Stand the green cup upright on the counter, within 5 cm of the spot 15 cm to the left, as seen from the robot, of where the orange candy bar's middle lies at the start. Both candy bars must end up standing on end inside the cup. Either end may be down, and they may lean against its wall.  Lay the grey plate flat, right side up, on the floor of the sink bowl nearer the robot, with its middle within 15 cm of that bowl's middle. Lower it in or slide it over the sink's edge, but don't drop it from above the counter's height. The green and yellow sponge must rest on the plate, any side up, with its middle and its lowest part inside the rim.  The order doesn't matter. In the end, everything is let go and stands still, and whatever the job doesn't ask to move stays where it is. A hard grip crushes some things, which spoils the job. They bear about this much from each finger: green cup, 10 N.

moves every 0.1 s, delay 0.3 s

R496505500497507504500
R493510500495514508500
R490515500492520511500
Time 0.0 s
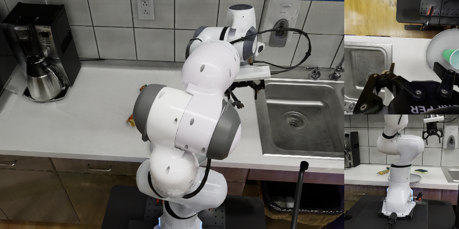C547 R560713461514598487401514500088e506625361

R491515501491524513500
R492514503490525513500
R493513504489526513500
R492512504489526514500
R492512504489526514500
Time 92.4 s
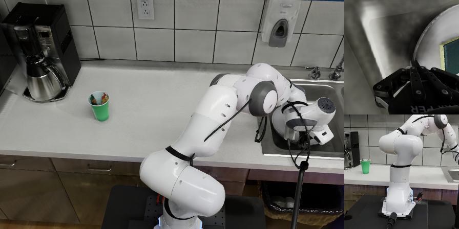C547 R643807486504597524523476594004e551677434

hold
hold
hold
hold
hold
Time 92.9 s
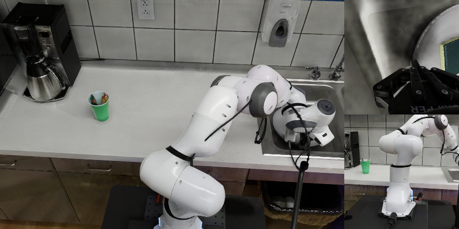C547 R644808486505597524522475594004e551679435

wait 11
R499499499500500500521
R499499499500500500521
R499499499500500500519
R499501498500500500510
R498503497
R498503497
R499502498
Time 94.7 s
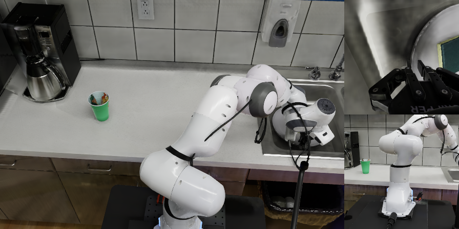C547 R644807487505597525522475594025e551678435

hold
hold
hold
hold
hold
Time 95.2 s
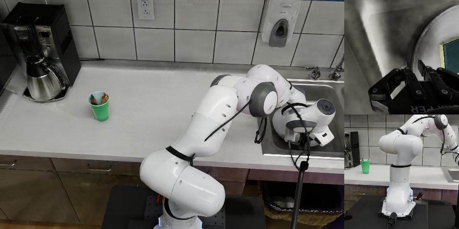C547 R644808486505597524522475594025e550677434

R500478500
R500455498
R499435496
R497423493
R493420490
R491422488498502503500
R490425487498502503500
R490427487497502503500
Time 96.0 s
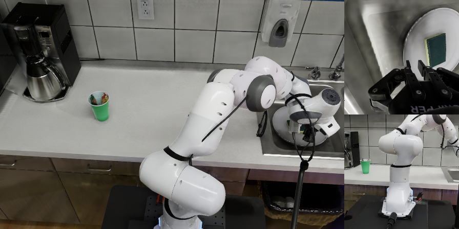C547 R646788487508596527520472594025e547667431

R491450489497502503500
R492473491497502503500
R494493492496502503500
R496503492496502502500
R498505493495502501500
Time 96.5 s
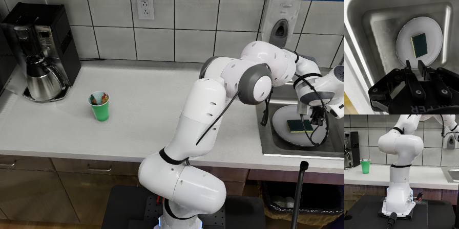C547 R644762486506596528520471594025e541653425

R500503494496502501500
R501501496497502501500
R502500498
R503500499
R503500501
